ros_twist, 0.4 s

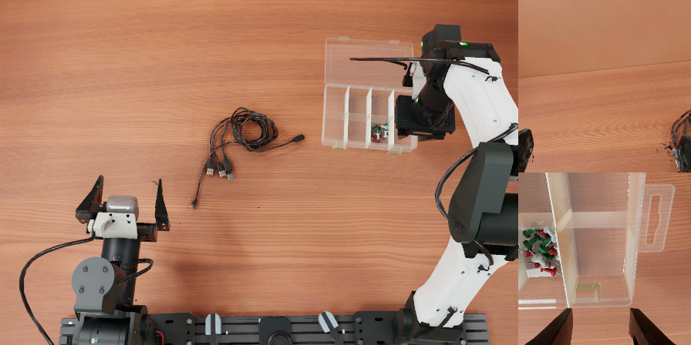R 369 -278 70, -7 0 -100, -13 -99 1, 37. L 244 240 173, 100 -3 -9, -4 -99 -13, 93. Camera 43 19 881, 30 1 -96, -1 -100 -1

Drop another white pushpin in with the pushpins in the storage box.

right_twist: {linear: {x: -0.076, y: -0.116, z: -0.008}, angular: {x: -0.01, y: 0.00, z: -0.36}}
right_gripper: {position: 0.037}
left_twist: {linear: {x: 0.000, y: 0.000, z: 0.000}, angular: {x: 0.00, y: 0.00, z: 0.00}}
left_gripper: {position: 0.093}
